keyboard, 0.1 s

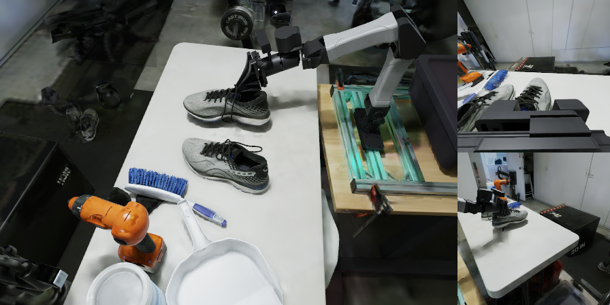R 42 648 719, -94 30 -15, -12 12 98, 19. Camera 768, 1 81 58, 100 -1 0

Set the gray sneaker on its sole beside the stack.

> f2 x19
